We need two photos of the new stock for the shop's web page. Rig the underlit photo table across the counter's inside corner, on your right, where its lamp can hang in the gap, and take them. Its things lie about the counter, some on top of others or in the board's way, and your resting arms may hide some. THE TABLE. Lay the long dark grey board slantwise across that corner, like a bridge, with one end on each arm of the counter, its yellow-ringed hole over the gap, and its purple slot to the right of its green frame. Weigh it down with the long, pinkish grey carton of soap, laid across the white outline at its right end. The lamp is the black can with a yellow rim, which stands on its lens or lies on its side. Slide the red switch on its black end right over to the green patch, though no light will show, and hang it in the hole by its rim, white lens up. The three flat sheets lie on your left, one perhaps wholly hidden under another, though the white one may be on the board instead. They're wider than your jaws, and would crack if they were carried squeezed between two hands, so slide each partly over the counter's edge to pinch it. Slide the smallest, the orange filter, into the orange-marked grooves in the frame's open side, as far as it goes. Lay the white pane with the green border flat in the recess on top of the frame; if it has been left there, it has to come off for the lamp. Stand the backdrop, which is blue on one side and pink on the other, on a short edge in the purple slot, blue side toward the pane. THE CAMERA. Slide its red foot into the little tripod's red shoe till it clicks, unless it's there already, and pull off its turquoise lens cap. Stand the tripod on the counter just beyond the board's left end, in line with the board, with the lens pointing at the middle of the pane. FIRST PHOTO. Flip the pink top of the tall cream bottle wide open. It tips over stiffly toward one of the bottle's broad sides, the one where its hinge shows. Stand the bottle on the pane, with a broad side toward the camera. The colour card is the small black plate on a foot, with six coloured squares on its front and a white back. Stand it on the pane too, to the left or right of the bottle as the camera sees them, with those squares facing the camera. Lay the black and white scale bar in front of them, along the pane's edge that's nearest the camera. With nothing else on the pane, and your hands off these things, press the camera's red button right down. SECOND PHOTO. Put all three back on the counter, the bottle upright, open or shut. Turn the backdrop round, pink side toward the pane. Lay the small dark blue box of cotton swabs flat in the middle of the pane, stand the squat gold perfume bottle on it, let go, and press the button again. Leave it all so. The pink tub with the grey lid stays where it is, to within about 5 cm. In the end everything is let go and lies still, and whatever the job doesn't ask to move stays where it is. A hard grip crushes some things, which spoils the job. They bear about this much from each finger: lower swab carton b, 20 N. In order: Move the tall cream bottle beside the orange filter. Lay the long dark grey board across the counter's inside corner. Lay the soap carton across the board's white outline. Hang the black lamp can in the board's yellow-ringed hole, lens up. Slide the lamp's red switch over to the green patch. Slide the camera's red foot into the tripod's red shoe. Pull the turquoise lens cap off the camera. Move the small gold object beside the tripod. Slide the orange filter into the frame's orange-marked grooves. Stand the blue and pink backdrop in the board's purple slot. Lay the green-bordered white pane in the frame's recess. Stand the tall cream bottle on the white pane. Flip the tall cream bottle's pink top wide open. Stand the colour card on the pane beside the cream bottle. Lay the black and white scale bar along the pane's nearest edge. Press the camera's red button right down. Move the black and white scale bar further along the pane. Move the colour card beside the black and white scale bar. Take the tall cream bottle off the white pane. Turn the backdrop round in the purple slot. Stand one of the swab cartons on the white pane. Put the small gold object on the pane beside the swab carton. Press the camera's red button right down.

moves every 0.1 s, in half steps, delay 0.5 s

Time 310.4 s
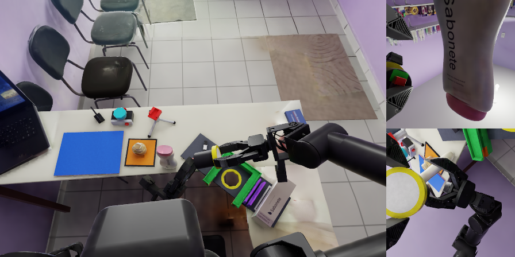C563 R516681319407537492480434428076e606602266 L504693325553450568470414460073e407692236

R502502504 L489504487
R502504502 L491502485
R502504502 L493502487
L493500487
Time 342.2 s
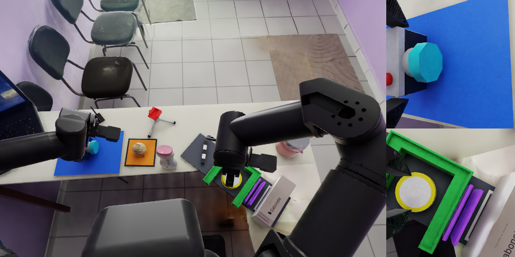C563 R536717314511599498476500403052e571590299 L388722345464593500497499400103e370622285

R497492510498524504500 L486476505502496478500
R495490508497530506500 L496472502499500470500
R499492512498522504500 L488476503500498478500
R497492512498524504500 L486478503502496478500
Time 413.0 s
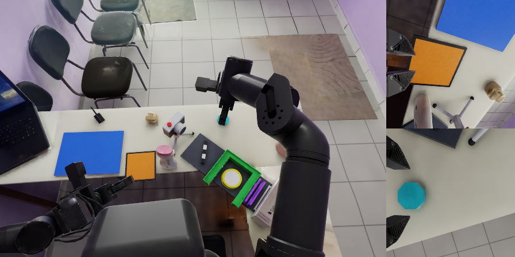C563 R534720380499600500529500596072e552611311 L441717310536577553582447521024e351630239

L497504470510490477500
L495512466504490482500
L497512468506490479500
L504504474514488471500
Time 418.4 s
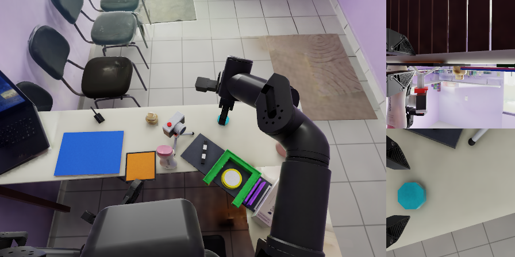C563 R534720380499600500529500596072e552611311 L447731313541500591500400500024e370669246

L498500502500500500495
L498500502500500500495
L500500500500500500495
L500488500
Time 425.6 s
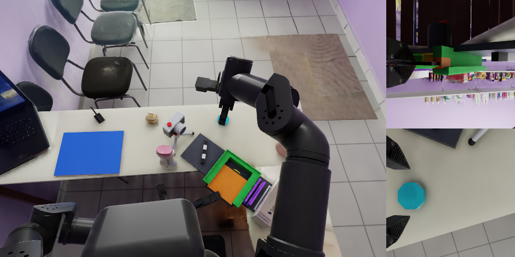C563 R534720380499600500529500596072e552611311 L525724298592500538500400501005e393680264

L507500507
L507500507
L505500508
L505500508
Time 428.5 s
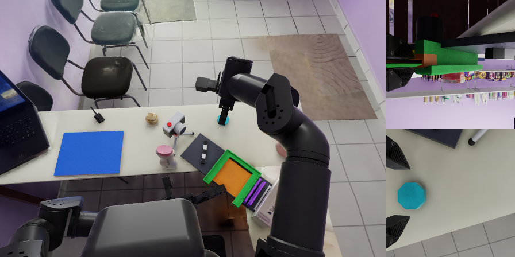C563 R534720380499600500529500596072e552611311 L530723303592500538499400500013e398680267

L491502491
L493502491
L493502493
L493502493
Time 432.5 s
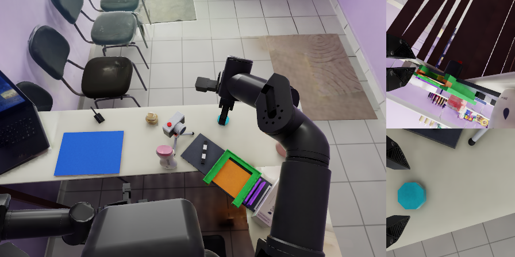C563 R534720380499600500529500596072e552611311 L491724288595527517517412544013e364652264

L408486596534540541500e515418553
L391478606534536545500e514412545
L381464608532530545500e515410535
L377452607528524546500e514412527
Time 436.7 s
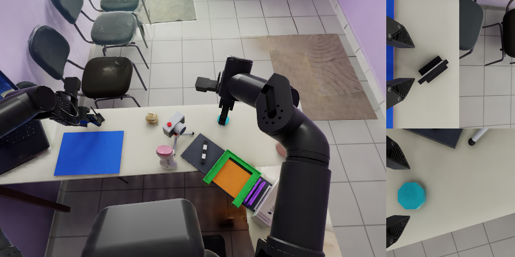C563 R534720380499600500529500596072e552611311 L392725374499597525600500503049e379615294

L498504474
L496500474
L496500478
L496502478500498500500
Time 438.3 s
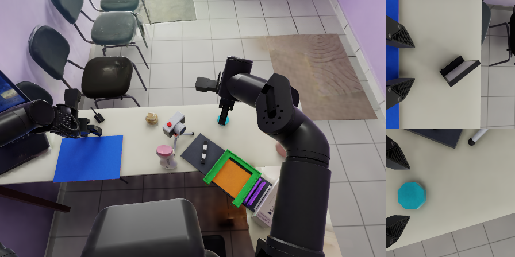C563 R534720380499600500529500596072e552611311 L392729364500597524600499504049e372616287

L497502486
L497504488
L497502490
L497502490
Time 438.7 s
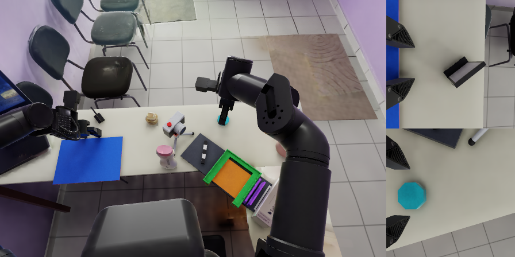C563 R534720380499600500529500596072e552611311 L392729363499597525600499505049e370615286

L497502490
L497504488
L497504488
L497502488
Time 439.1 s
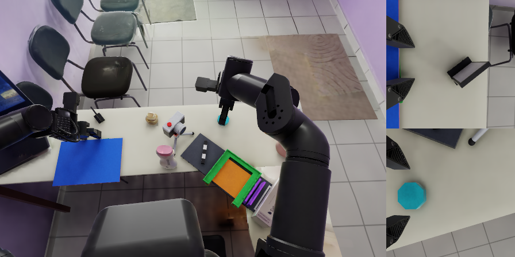C563 R534720380499600500529500596072e552611311 L392729361500597525600499505049e369615284

L497502492
L497502494
L497502494
L497502494
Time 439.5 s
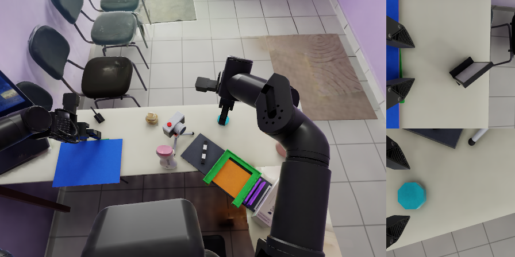C563 R534720380499600500529500596072e552611311 L392729360500597525600499505049e369615284

L498502496
L500502496
hold
hold
hold
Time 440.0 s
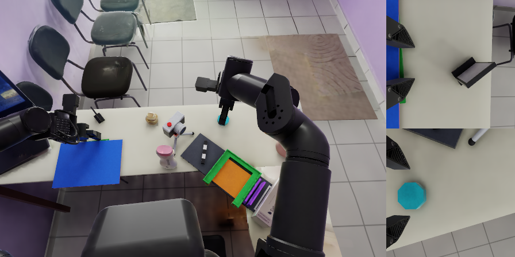C563 R534720380499600500529500596072e552611311 L392729359500597525600499505049e368615283

hold
L500488502
L498476504498498500500
L501468508
L499466512
L501474512
L501476508502500500475
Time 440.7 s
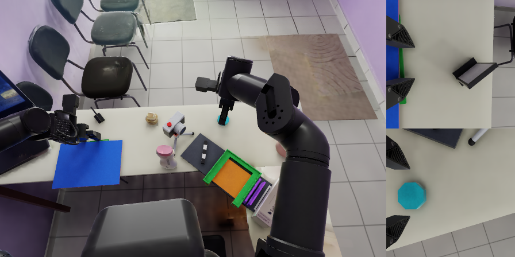C563 R534720380499600500529500596072e552611311 L392729358499597524600499505049e368615283

L500472504502500502475
L502466504502500500481
L504464504502500500492
L501464506
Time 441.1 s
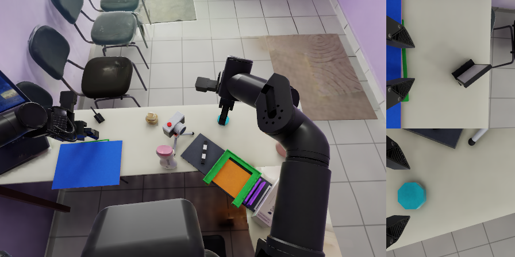C563 R534720380499600500529500596072e552611311 L392724359499597523600500506049e368613282

L504464506
L503464506
L503474506
L502480496506506505500
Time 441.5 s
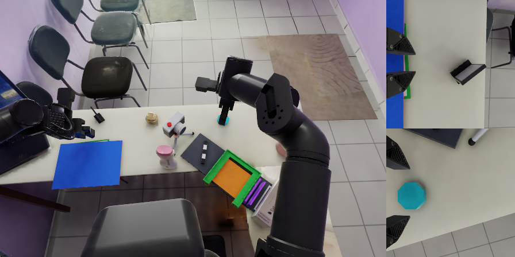C563 R534720380499600500529500596072e552611311 L392719359498597523600501506026e367611281

L503480486511510511500
L505478484511510511500
L504484480511512513500
L504492478513514517500
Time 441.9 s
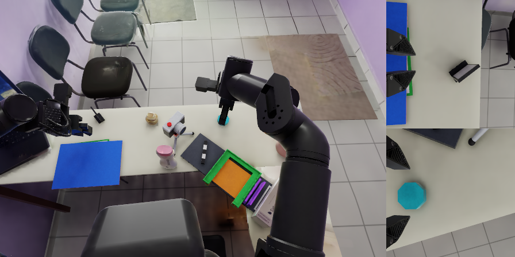C563 R534720380499600500529500596072e552611311 L392713359498597523600501506024e366609279

L506498475511512515500
L506498473511512515500
L504496474513514517500
L506498473511514515500
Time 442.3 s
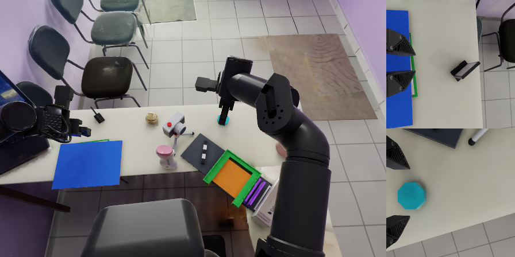C563 R534720380499600500529500596072e552611311 L392710356491595530600509499024e363608274

L506498473511512515500
L506498473513512517500
L506500473511512515500
L505504469509514513500
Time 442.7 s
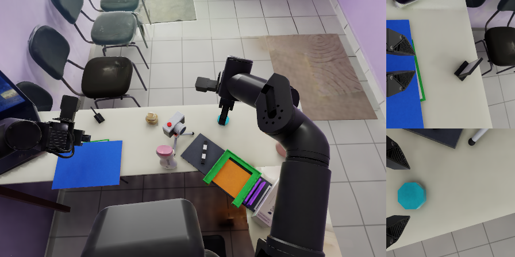C563 R534720380499600500529500596072e552611311 L392709351482590540597523491024e359610269

L503502470511514515500
L503504470509512515500
L505504469509512515500
L505502469511514517500
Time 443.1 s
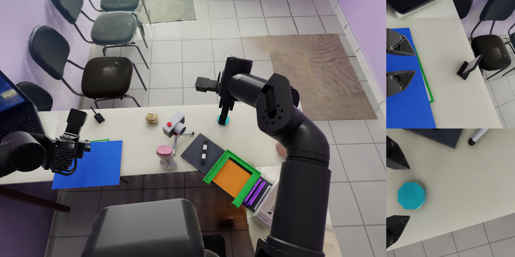C563 R534720380499600500529500596072e552611311 L392709346475583550592537485024e356613264

L505506467509512515500
L505506467509512515500
L503504468511514517500
L503508466509514515500
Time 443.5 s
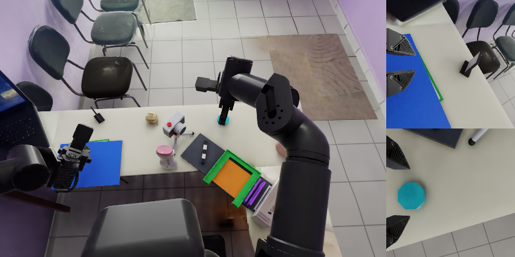C563 R534720380499600500529500596072e552611311 L392708341471575560585549480024e354616260

L503508466507512515500
L503506468509512517500
L505506469509512517500
L505510465508514517500
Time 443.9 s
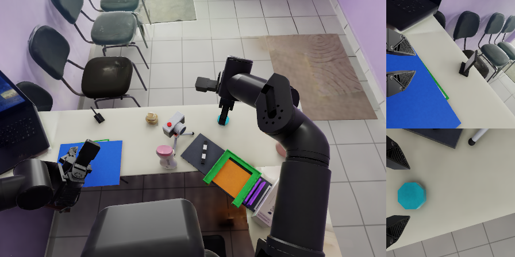C563 R534720380499600500529500596072e552611311 L393708336468564570575562478024e353619257

L505508465509516517500
L503508466507512515500
L501508466507512515500
L505504469510514519500
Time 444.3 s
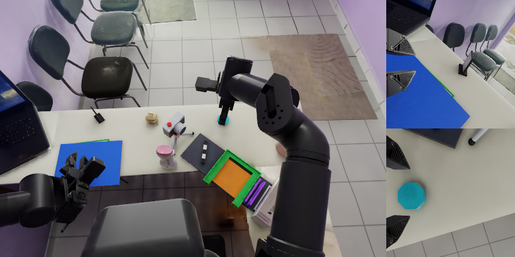C563 R534720380499600500529500596072e552611311 L393707330467553578564573478024e353622254

L503508468508512517500
L505510469509514517500e499526488
L501508468510514519500e498530476
L499514462505510516500
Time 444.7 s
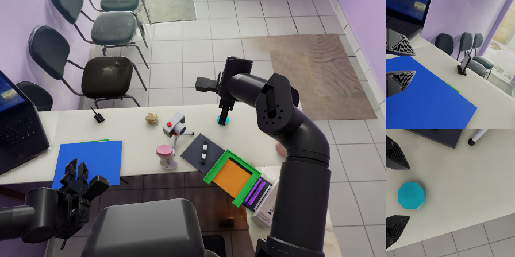C563 R534720380499600500529500596072e552611311 L393707325469542585552583478024e353624253

L499512464508512517500
L499508464510514519500
L497514460508510517500
L499514462507510515500
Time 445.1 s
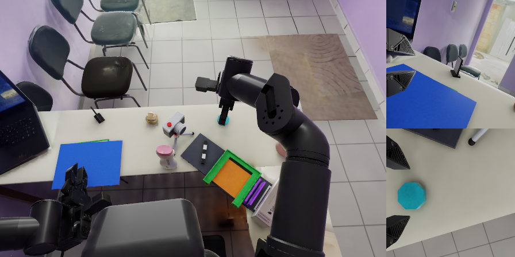C563 R534720380499600500529500596072e552611311 L394706320473529592538591482024e353628253

L498516458506512518500
L496516458506510518500
L497518464508510517500
L499528460506510518500
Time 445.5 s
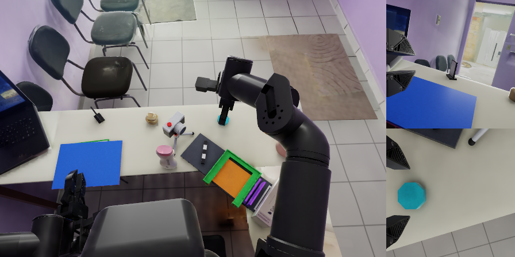C563 R534720380499600500529500596072e552611311 L395706315480517596524596488024e352633247

L499532462503510514500
L502534472501506506500
L501536484498502504500
L503534492
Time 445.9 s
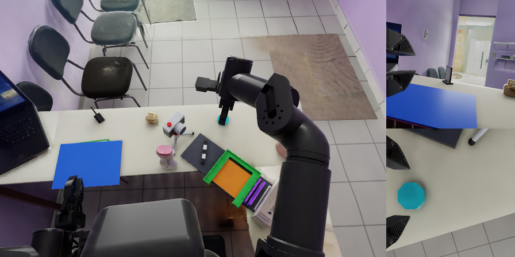C563 R534720380499600500529500596072e552611311 L395705310487506599511599496024e353637241

L503534494500502502500
L503532494502504502500
L503528494
L504524496
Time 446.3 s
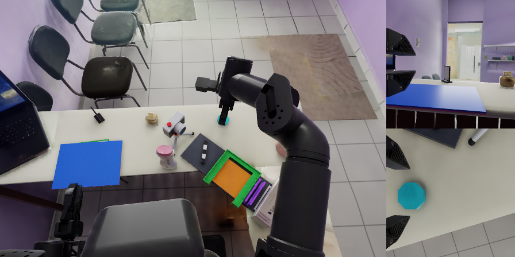C563 R534720380499600500529500596072e552611311 L395710304492501600502600499024e353641237

L504522500
L502522500
L502520500e509518485
L502518500e508518481
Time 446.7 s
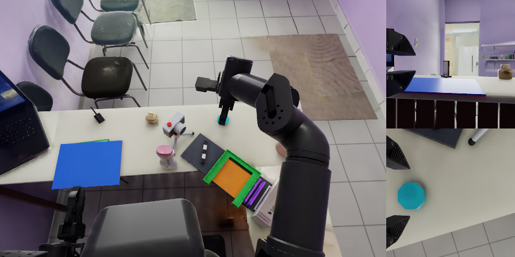C563 R534720380499600500529500596072e552611311 L395716303494501600500600499024e355646236

L499520494
L501520494
L504514500
L504512502
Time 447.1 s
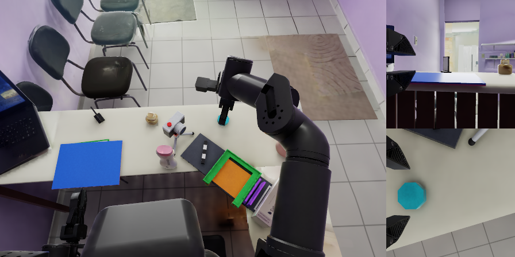C563 R534720380499600500529500596072e552611311 L395720303494500600500600500024e356649236

L502512502e507512483
L502510500e506512479
L499514492
L501514494
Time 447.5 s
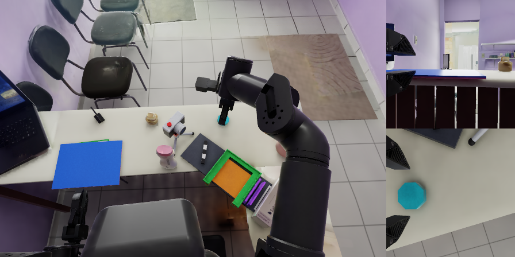C563 R534720380499600500529500596072e552611311 L395723303494501600500600499024e357651234

L502510500
L502510502
L502510502e506510481
L502508502e506510477
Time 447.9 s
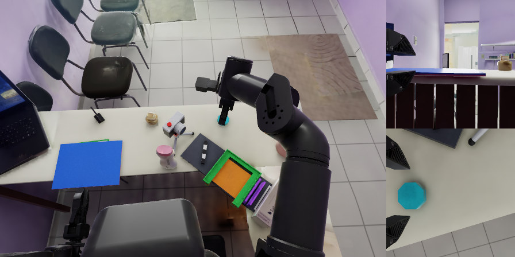C563 R534720380499600500529500596072e552611311 L395725303494500600500600500024e358653232

L497512492
L499514494
L502510500
L502508500
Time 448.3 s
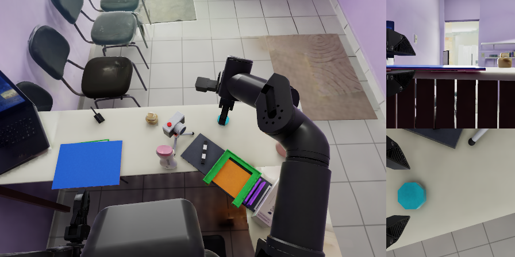C563 R534720380499600500529500596072e552611311 L395727303494500600500600500024e359654231

L502506500
Le505506488
Le503504488
L500504496
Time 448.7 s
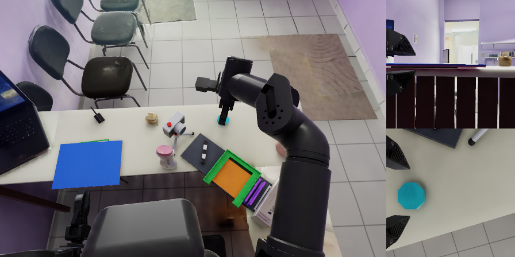C563 R534720380499600500529500596072e552611311 L395728303494501600500600499024e359655229

hold
hold
hold
hold
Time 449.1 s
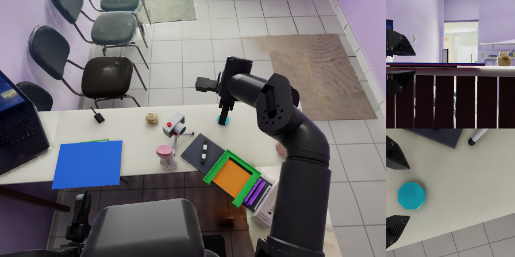C563 R534720380499600500529500596072e552611311 L395729303494500600500600500024e360656228

hold
hold
hold
L499500512
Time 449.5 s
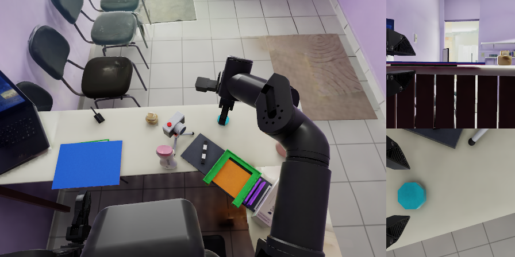C563 R534720380499600500529500596072e552611311 L395729303494501600501600499024e360656227

L498500524
L499496530
L498494528
L498496522
L498496520e503506492
L500496520e505506490
L497502512
L499502512
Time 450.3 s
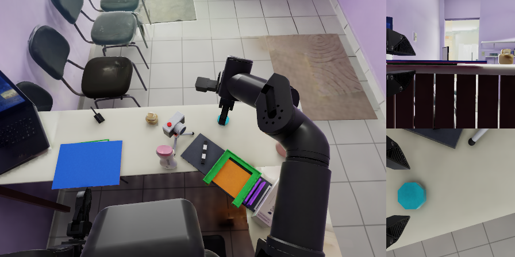C563 R534720380499600500529500596072e552611311 L395730307494501600501600499024e360656228

L499498514
L499496512
L499498508502500502476
L500498504502500502476
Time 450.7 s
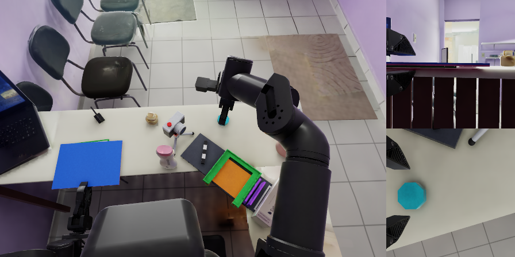C563 R534720380499600500529500596072e552611311 L395729311494501600501600499024e360657227

L500498502500500500484
L500500502500500500495
L498500502500500500495
L498500502500500500495
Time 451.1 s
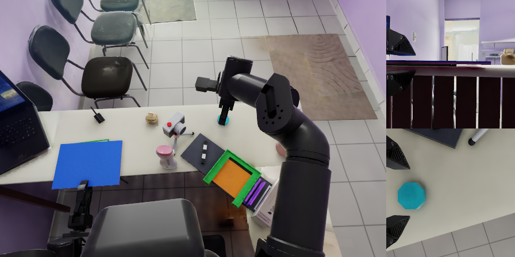C563 R534720380499600500529500596072e552611311 L395729313494501600501600499020e361657228

L500488500
L500476500
L500468500
L498470500
L498482500
L500490500
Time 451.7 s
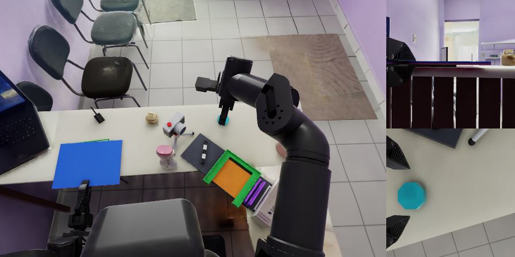C563 R534720380499600500529500596072e552611311 L395729313494500600500600500005e361657228

L500494500
L500494500
L498496500
L498496500
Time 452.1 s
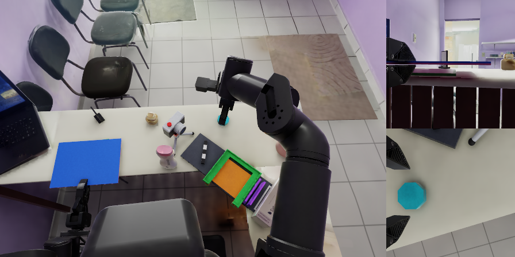C563 R534720380499600500529500596072e552611311 L395725313494501600501600499005e359654228

hold
hold
hold
hold
hold
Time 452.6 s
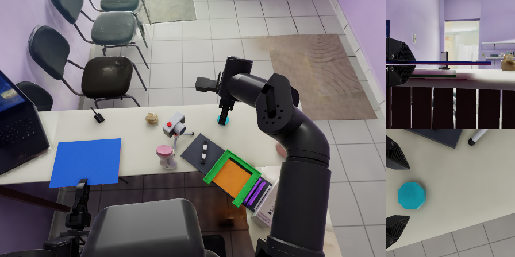C563 R534720380499600500529500596072e552611311 L395724313494501600501600499005e359653228

L504496500500502498495e498496500
L512490499499506492495e492486503
L524480496499510484495e487472507
L536470493496516476495e479456512
L543456490493520468495e475440514
L547446484493524466495e473428516
L552438474491524463495e477422516
L553430467487524461495e479416516
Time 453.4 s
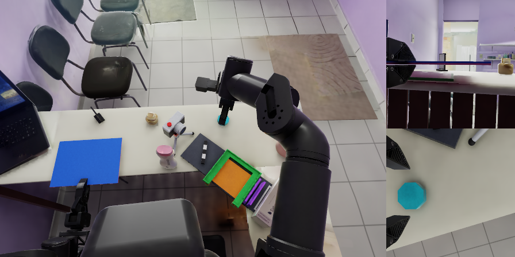C563 R534720380499600500529500596072e552611311 L396722313497501600505600499005e357651229

L553422465487522461495e483410513
L549416464487520461495e489412513
L547416462485518461495e495414512
L541424460483516465495e499418510
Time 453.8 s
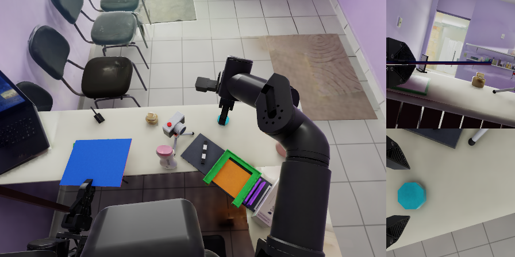C563 R534720380499600500529500596072e552611311 L406713309513504599528596492005e353639231

L535430465486512471495e503428508
L528436474488510477495e504440506
L522450480490506481495e506456501
L511472491495502488495e504476500
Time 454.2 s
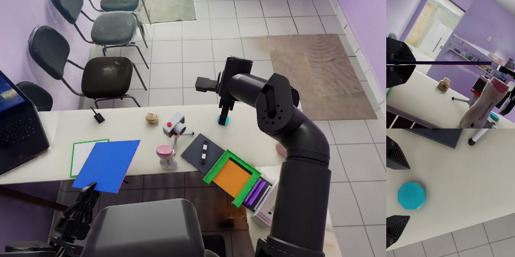C563 R534720380499600500529500596072e552611311 L418697302530507595553582477005e350622234

L506488497e502492500
hold
hold
hold
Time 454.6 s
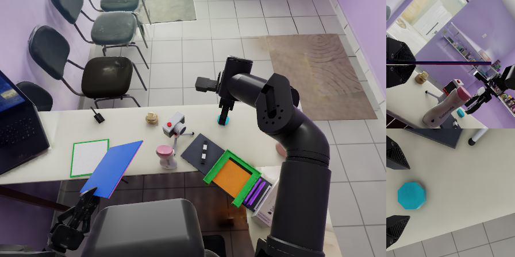C563 R534720380499600500529500596072e552611311 L425683295540509591566566465005e351609236

hold
L516510481486506495495e503486506
L553526437452520482495e508460523
L578524401431530472495e515444539
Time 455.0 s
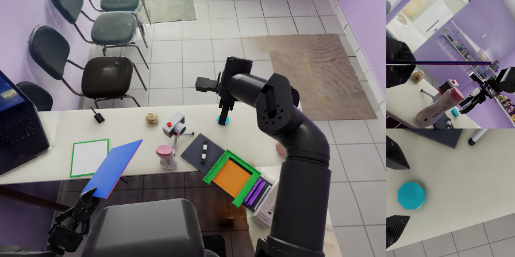C563 R534720380499600500529500596072e552611311 L426680294541509591568564463005e351605236

L565508412446524476495e515454539
L529502457475510492495e508478521
L507502487492502499495
hold
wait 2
